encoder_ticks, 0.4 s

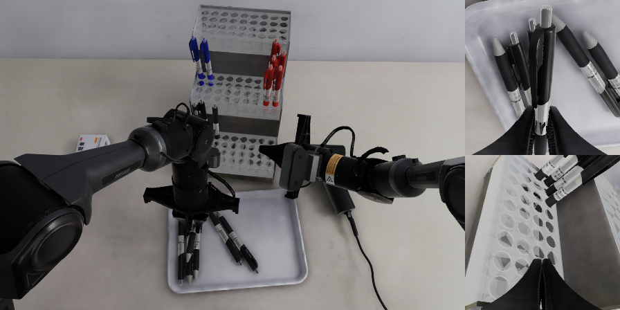R joints 14 127 -56 -57 -49 -24, 423 -36 75, 45 80 -38, 74 -11 66, 0. L joints -33 118 -77 -9 67 -24, 263 98 64, -24 2 -97, -9 -100 0, 10. Camera 12 5 718, 52 4 -85, 4 -100 -2
2207,3494,1406,1400,1487,1776,0,1668,3392,1177,1950,2815,1774,10

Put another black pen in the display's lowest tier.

2208,3500,1411,1394,1497,1782,0,1675,3311,1241,1976,2750,1777,0
